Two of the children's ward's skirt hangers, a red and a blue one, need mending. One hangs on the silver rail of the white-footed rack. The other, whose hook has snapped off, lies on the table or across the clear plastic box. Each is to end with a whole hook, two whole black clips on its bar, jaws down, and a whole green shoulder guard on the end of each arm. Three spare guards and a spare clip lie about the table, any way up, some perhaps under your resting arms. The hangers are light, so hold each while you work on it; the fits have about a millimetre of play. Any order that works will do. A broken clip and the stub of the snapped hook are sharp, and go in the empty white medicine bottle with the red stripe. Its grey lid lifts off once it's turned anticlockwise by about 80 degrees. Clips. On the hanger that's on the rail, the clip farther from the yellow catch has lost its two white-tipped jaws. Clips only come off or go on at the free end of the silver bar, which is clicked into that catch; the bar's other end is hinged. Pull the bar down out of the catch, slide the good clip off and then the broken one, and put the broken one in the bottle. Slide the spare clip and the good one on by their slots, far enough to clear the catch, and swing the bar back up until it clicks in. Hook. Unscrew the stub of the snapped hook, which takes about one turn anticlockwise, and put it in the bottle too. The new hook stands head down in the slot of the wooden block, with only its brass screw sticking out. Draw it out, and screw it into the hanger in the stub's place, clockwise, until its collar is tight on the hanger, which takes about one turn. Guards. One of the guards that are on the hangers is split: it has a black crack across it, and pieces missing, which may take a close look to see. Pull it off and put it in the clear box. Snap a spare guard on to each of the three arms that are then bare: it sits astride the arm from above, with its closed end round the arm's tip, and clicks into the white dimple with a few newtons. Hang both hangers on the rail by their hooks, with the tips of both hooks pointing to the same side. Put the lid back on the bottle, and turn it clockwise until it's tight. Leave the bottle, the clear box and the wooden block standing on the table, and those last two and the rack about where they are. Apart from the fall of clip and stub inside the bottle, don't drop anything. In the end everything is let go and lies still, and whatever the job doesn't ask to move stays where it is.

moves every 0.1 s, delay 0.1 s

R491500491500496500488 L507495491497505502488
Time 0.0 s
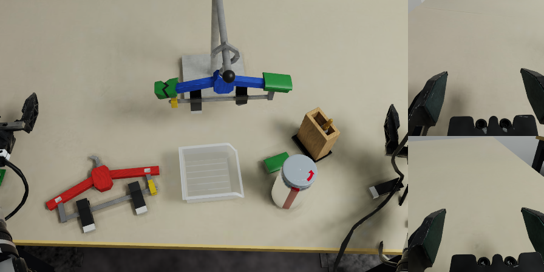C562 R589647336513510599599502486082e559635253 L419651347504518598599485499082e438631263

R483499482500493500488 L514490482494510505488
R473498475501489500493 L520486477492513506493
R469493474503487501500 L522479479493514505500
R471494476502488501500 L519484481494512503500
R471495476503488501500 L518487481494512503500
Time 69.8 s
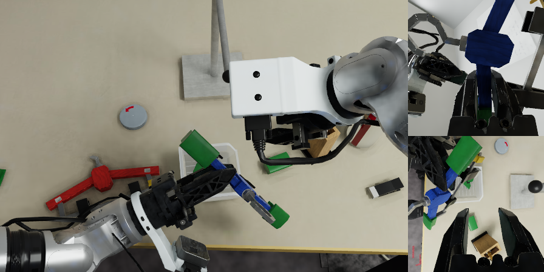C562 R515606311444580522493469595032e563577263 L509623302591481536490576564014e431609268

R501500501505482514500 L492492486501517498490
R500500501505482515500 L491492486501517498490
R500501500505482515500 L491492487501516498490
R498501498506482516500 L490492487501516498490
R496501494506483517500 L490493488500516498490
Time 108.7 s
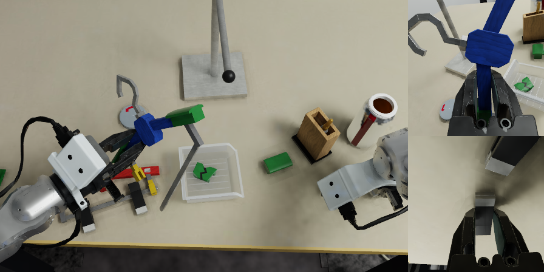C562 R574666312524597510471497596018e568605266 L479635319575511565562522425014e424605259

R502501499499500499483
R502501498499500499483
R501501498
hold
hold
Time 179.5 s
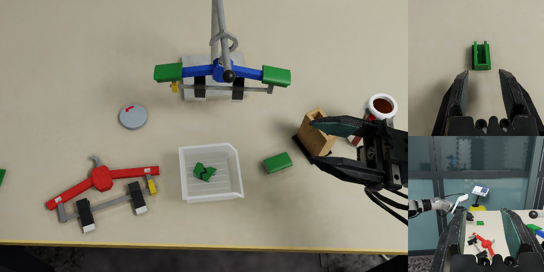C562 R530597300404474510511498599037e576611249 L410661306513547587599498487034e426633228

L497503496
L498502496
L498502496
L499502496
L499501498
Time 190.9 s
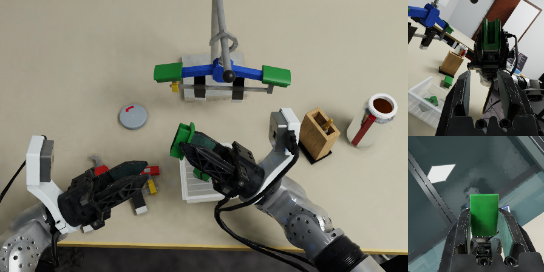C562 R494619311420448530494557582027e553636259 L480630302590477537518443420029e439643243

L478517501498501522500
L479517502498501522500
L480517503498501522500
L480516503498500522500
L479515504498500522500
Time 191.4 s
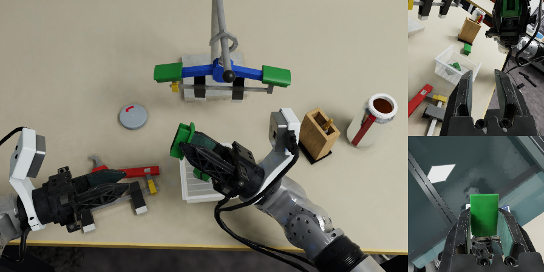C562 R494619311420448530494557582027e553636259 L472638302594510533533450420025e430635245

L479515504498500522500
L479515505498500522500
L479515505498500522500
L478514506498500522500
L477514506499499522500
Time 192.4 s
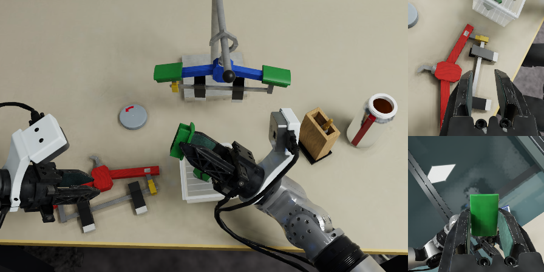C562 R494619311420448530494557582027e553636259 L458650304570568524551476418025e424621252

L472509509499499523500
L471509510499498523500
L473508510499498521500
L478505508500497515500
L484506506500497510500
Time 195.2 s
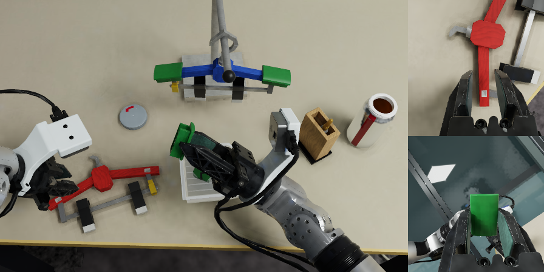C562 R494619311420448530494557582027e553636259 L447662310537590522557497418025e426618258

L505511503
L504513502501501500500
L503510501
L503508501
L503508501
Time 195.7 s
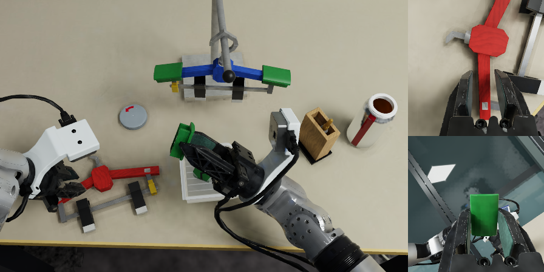C562 R494619311420448530494557582027e553636259 L449666311538590523556498417025e427621258

L504509501
L503509501
L503509500
L504509500
L503507500499501500476
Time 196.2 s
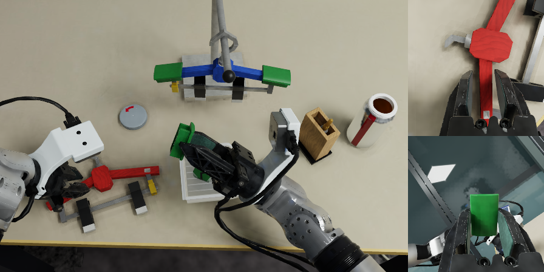C562 R494619311420448530494557582027e553636259 L450669312538590524556498417025e428622259

L502505499499501500476
L501503499499500501487
L501503499500500501487
L501503499500500501487
L501503499
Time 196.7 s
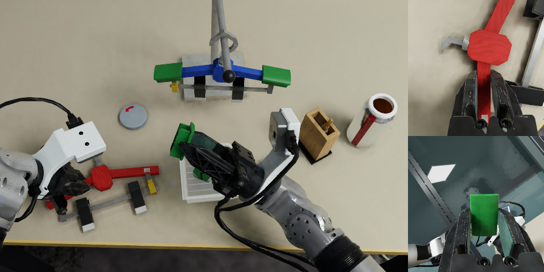C562 R494619311420448530494557582027e553636259 L450669312538590523556498417014e429623259

L501503499
L500503499
L500503498
L500502499
L500502499
L500502498
L500502498
L500502498
L500502499
L500502499
L500502498
L500502499
R501500498501500496490 L501489501500501501490
R501500497503501492490 L501476503501502501490
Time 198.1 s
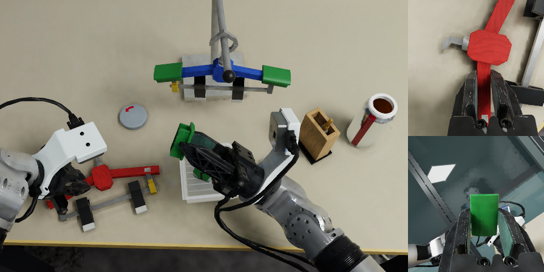C562 R494620311420449531495557582027e554635259 L450669312537590524556499417014e428622259

R501499496504501489490 L504464502507507504490
R500500495505500488490 L507457502513511506490
R500501495505500488490 L510458500516514508490
R500501495505500488490 L510460500516514509490
R501501496505501488490 L511462500517514509490
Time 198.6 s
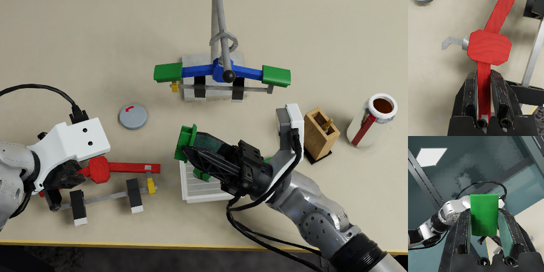C562 R495619309413460528504551586027e558632259 L452656312532590531542516411014e425617258

R502502496505501488490 L510462501517514509490
R502502497504501488490 L511463503518514509490
R503503497504501488490 L510464504517514510490
R504503498505501488490 L511466505518514510490
R504503498505501488490 L511467505517514510490
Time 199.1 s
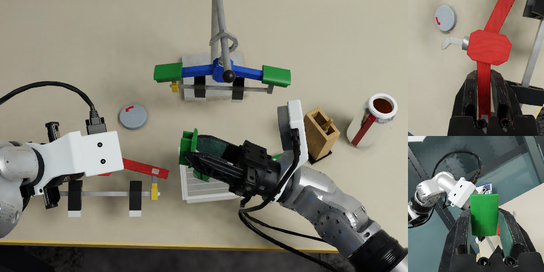C562 R496619308407474527513544589027e563628259 L456643312527585545520541411014e423612256

R505503499505501487490 L511469504517514510490
R505504499505501488490 L511468505517513510490
R506504500505501488490 L511470505517513510490
R507504501504502488490 L512470505517513510490
R508504502504502487490 L511470505517513511490
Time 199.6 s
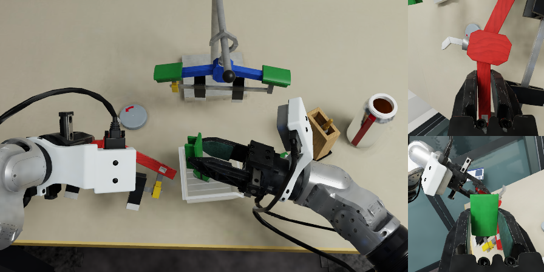C562 R498620307404489526521534592027e567623258 L461632314526577558495561421014e422608256

R509505502505502488490 L511470505517513511490
R510504502505502488490 L512470505517513511490
R510505503505502488490 L512471504516513510490
R511504504505502488490 L513471504516513510490
R511504504505502488490 L513472504516513510490
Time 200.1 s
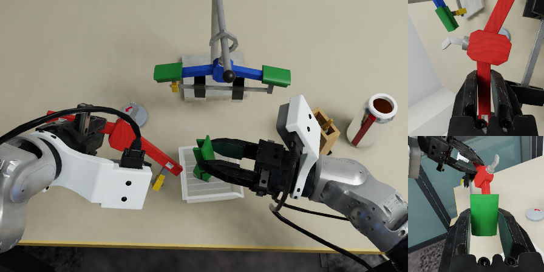C562 R501621308404504527527524593027e570618258 L467621316529566569470575441014e423604257

R513504505505502488490 L515472503517513510490
R513504505505502488490 L516472502517513510490
R511504505504502489490 L516474502516512510490
R509504504504502490490 L514477502514510508490
R507504504503501492490 L510482502511508507490
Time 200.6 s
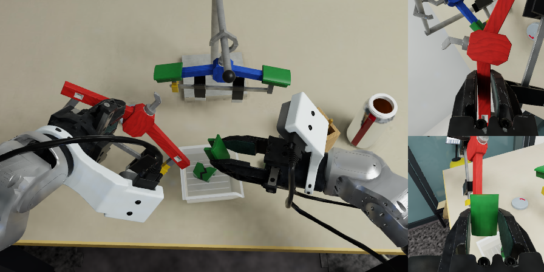C562 R505622308406517528530513594027e571614258 L474611317535555576449579467014e423602259

R506503504502502494490 L505487502507504504490
R502503504501502496490 L504488502506503503490
R500503504501502498490 L504488502506503503490
R498502504 L504487502506503503490
R498502503 L503488502506503503490
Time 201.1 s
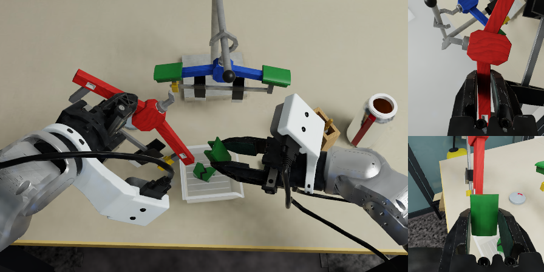C562 R504624308406522528531510595027e571613258 L477608317538551577442578478014e424601260

R498502504501502499490 L503488502506503502490
R497502503 L503488502506503502490
R498501503 L502489503505502502490
R500500503 L500491503504501501490
R502499504 L499494503
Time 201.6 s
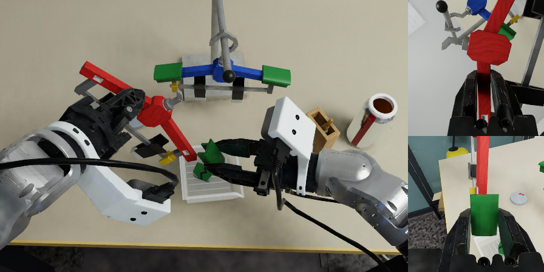C562 R503625308407522528531510595027e571614259 L479605317541548578438577485014e425601261

R502499503 L498494502
R503499503 L497495502
R503499503 L497495502
R502499503 L497495502
R502499503 L498496502
R502500502 L499497501
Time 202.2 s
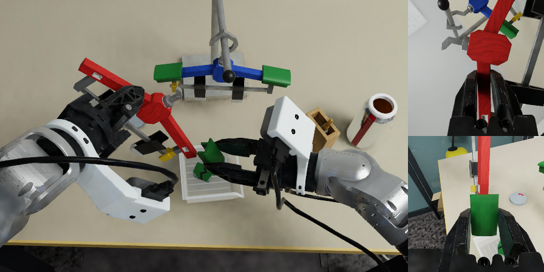C562 R503625309407522529532509594027e571614259 L479604318541547579438578486014e425600261

R502500501
R501500501
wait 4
R498502500499499500490
R496503500498498500490
R494504500498497500490
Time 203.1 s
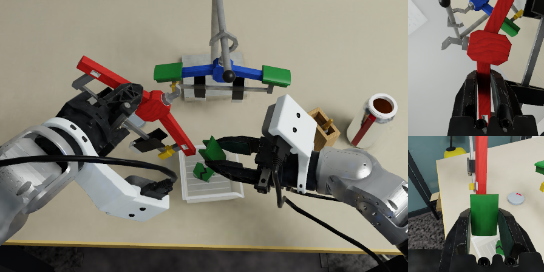C562 R503625310407522530533509594027e570614259 L479604318540546579438578486014e425600261

R494504499498497500490
R494503499
R494502499
R494502498
R495502499
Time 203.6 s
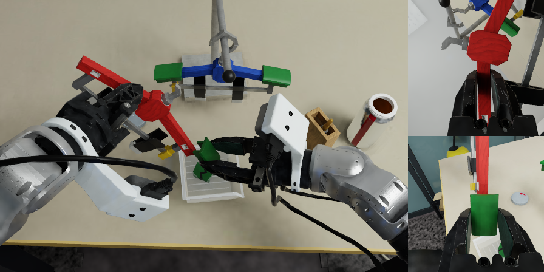C562 R501626309406522527530511595027e569615261 L479604318540546579438578486014e425600261

R495501500
R495501500
R497501502
R498501503
R498501504
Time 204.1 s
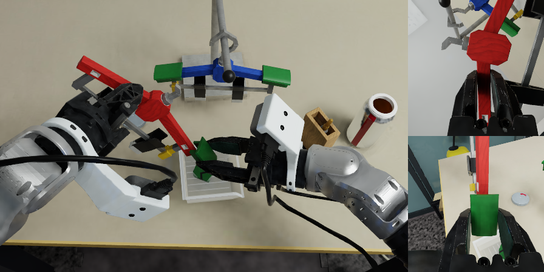C562 R500627310406522527530511595027e568616262 L479604318540546579438578486014e425600261

R498501504
R499501504
R499501504
R498501501
R496501499
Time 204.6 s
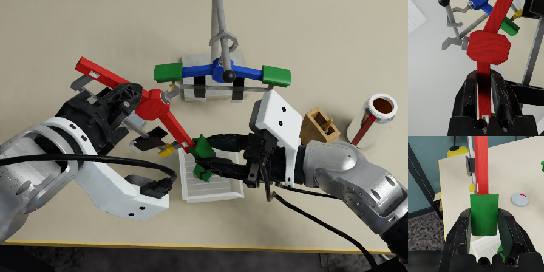C562 R500627311406522526529511595027e568616262 L478604318540546579438578486014e425600261

R495501497
R494501496
R495501496
R496501496
R496501496
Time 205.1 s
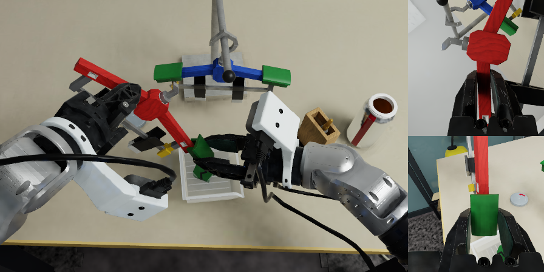C562 R499627311407523528531511595027e567616262 L478604318539547579438577485014e425600261

R496500496
R496500496
R496500496
R496500496
R497500497
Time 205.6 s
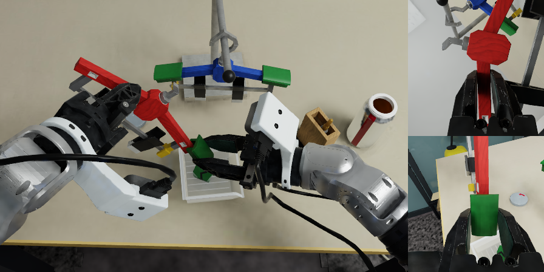C562 R499628311407523528531510594027e567616262 L478604318539547579438577485014e425600261

R498500498
R498500498
R498500498
R499500498
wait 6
R499500501499496501490
R499501501498492503490
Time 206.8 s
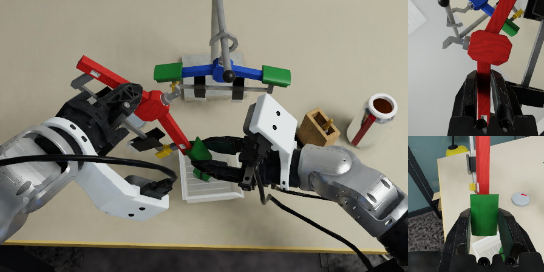C562 R498628310406523526529511595027e567616263 L479604318540546579438577486015e425600261

R500501504498491503490
R500501504498490503490
R500501504498490503490
R501502505498490503490
R501502505498491503490
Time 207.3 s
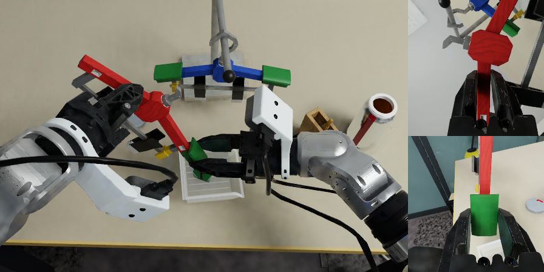C562 R497628311402517508511517598027e562617267 L479604318541546579439578487015e425600261

R502502505498491503490 L498501500
R503502507500495502490
R504501509502498500490
R504499509504500499490
R504498508504501499490
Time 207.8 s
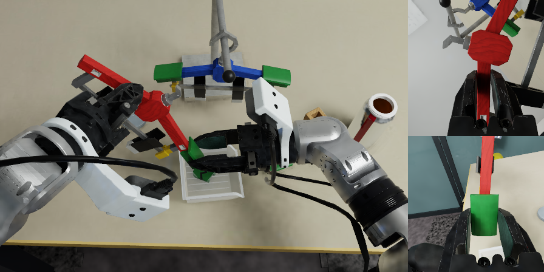C562 R496629312401513497499517599027e558618270 L479604318540546579439578486015e425600261

R502496508503501500490
R501494507
R499491507
R498489507
R497486507 L501502499
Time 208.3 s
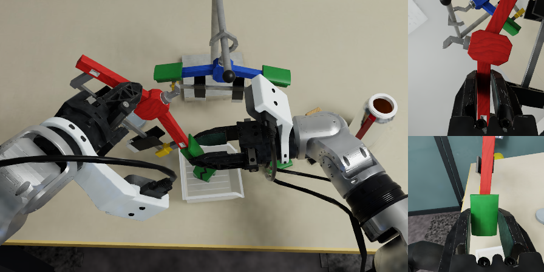C562 R496628312401513496499516599027e557617271 L478603318540545580439578486015e425600261

R497484507 L501502499
R496482506502502501490 L501502499
R496481506502502502490 L502502499
R495480506502501503490 L502502499
R494479505502501503490 L501502499
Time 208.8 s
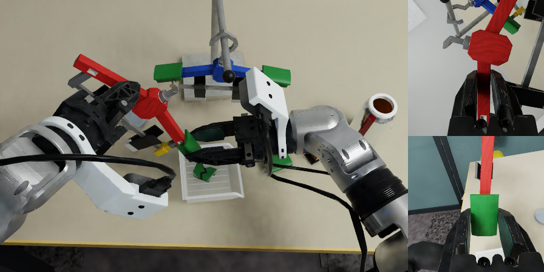C562 R495626313401516497499517599027e557616272 L478603318539545580439578486015e425600261

R494477505502501504490
R493477504502501504490 L501502499
R493477504503501504490 L501501500
R493476504503500504490 L501501500
R494479503503500504490
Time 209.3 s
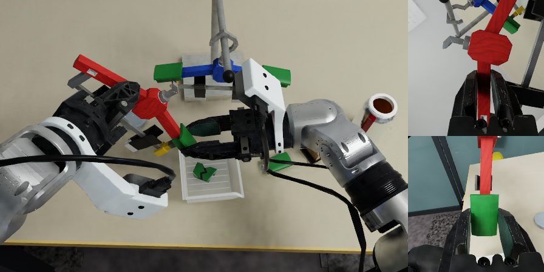C562 R493623314401516497500518598027e556614273 L478603318539546580439578486015e425600261

R495481503504499504490
R495482502504499505490 L501502499
R495483502504499505490 L501502499
R496487501502500504490 L501502499
R496490501501501504490 L501502499
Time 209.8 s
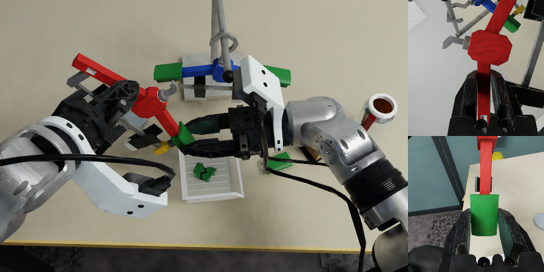C562 R493623314401516497500518598027e556614273 L478603318539545580439578486015e425600261

R497493500500501504490 L502502499
R498493500500501503490 L502501499
R499494500500502502490
R500496500
R501498499499502502490
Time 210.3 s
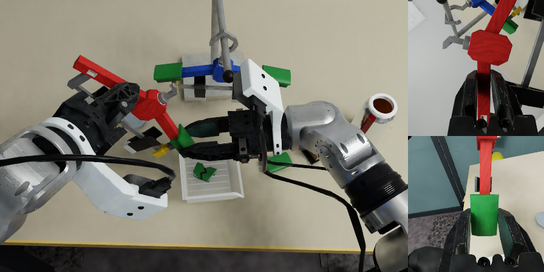C562 R493624313401515498501520598027e557615273 L478604318539547579438577485015e425600261

R500497500 L501498501
R500495501 L500497501
R499494502 L499496501
R499494502 L500497501
R499494502 L500497501
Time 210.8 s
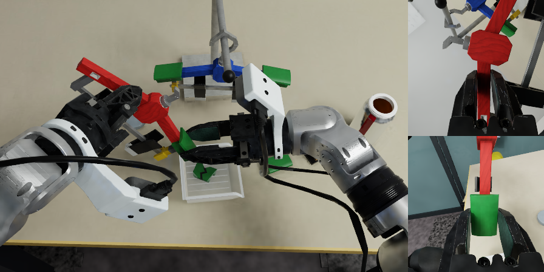C562 R494624312401515498502521598027e557615272 L478605318539547579437577485015e425600261

R499494502 L500497501
R499495502 L500498500
R499496501
R499497501
R499498500
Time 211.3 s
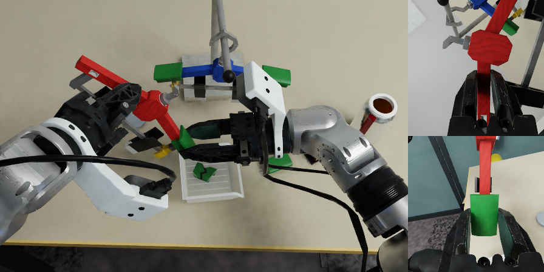C562 R494624313401514499502521598027e557615272 L478604318540546579438577486015e425600261

R499498500
R500498501
R500498500
R500498500
R499498500
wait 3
R500499500500500500520
R500499500500500500520
R500499500500500500517
R504503504 L493502502498496502490
R504504504 L494501503499497501490
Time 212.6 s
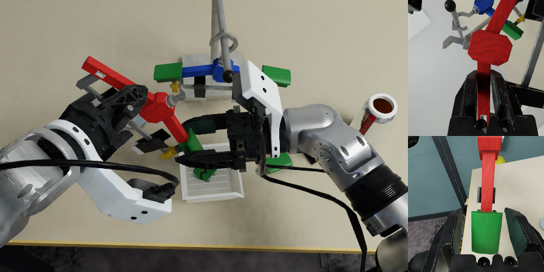C562 R492622312401513497500520598046e557615272 L480604317542546578439578487015e425600261

R504503504 L496500503
R503503503 L497501502
R502503502
R501502501
R501502500
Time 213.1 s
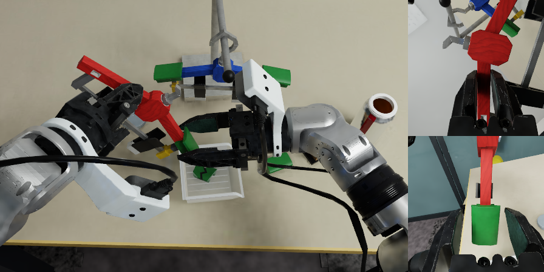C562 R493622313401513499502521598046e557615272 L479604318540546579439578486015e425600261

hold
hold
hold
hold
R510498500 L495507498498504506490
R520497501 L490515495496509511490
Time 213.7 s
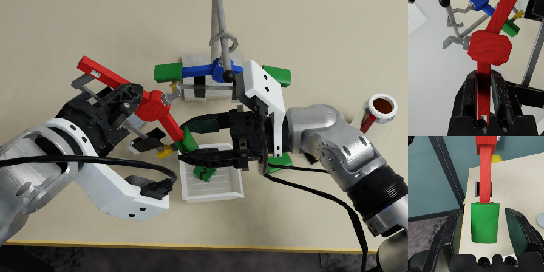C562 R494623313401514499502521598046e559615271 L478604318540547579437577487015e424600260

R519496497498503499500 L487521493493512514490
R512496494495507500500 L489522492492514514490
R495495487491510500500 L490520492493515514490
R482496484489512501500 L489522492492514514490
R476496482489512500476 L489521492493514513490
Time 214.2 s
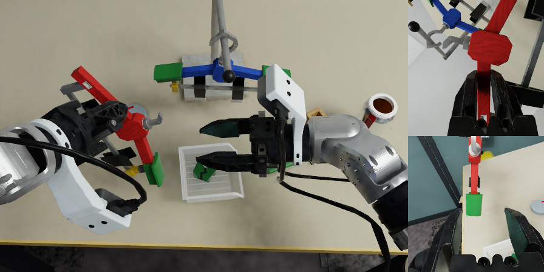C562 R498623310402517510515528595046e564614267 L472613316541563566420559493015e422599257

R479497484490511500476 L490518492493512512490
R483496487492508500486 L492515493495510509490
R486498493494505501500 L494511495496507507490
R488499497496503501500 L496509496497506506490
R489501499497502501500 L496507497497505505490
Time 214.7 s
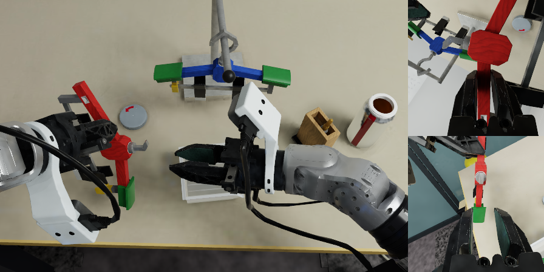C562 R491622306404520520527537589023e565616266 L468619313540573556412547501015e423598257

R490501499 L497506497497504504490
R489501499 L498505497497504503490
R489500499 L498505497498504503490
R490500500499500501500 L498505497498504504490
R494501500 L499502497499503502490
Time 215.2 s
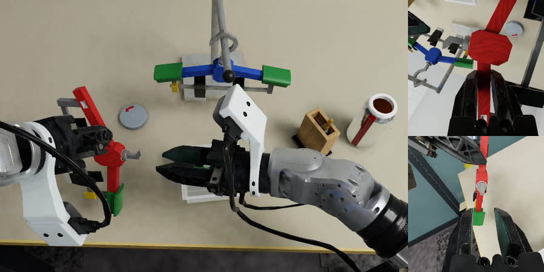C562 R487623305404520521527538588023e563617267 L466622313538577552409542504015e423598258

R496500500 L501500498
R498499500
R498499499 L502499499
R498498499 L502499499
R498498499 L502499499
R498498500 L502499499
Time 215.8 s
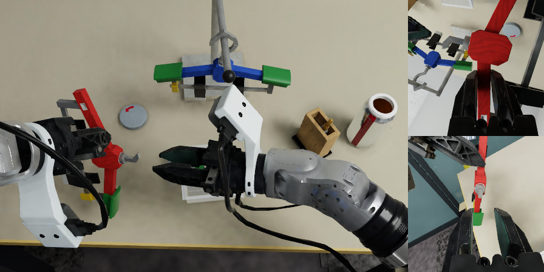C562 R486623305404520521528539588023e562618267 L466622313538577551409541505015e423598258

hold
hold
hold
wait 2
R493501500500501499500
R488501501
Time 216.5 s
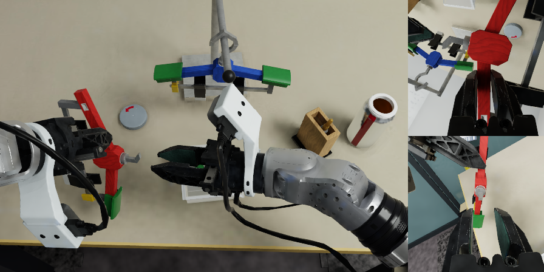C562 R485623306404519521528539588023e561618268 L466622312538577551409541505015e423598258

R489501501500502499500
R491503502
R492503502
R491503502
R494502503
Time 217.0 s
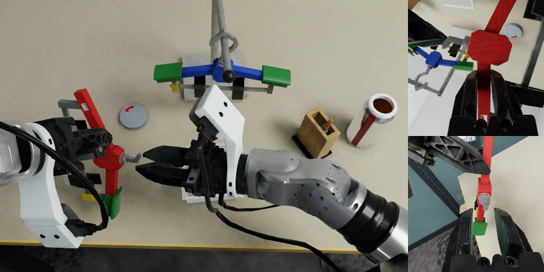C562 R480623306405520522528539587023e558619270 L466622312538577551409541505014e423598258

R494503503
R494503503
R493503503
R496502503501501499477
R499502502501501499477
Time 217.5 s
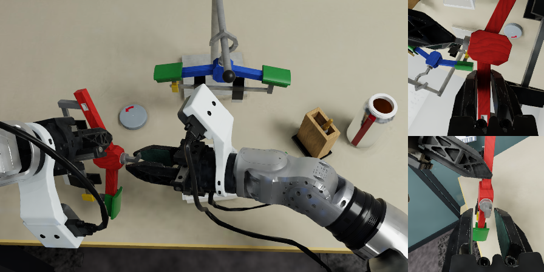C562 R477624306405520522529540587010e556619271 L466622312538577551409541506014e423598258

R501501502501501499490
hold
hold
hold
hold
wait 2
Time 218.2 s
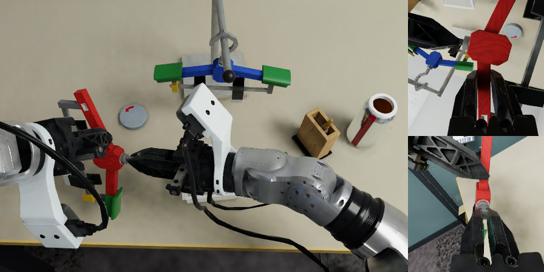C562 R478624307405520523530539587005e556619271 L466622312538577551409541506014e423598258

hold
L500500500500500500514
L500500500500500500506
hold
hold
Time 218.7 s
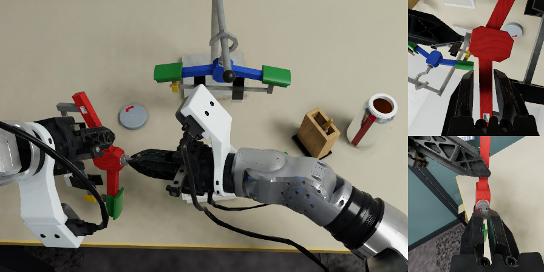C562 R478624307405521523530539587005e556619271 L466622312538577551409542506021e423598258

hold
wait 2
L500502502503498501500
L501503505506497501500
L501502508508496501500
L500501510509495501500
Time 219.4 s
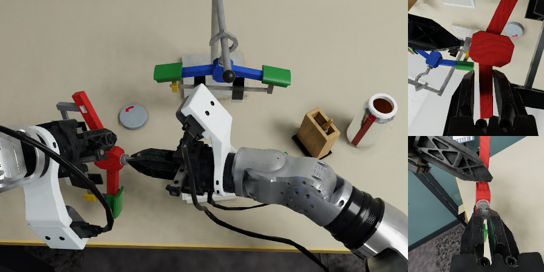C562 R478624307405521523530539587005e556619271 L467623313537574556409541506021e423599257

L499500507507497501480
L499499504504498501480
L500498502502499500487
L499499502501499499487
L499499502501499499487
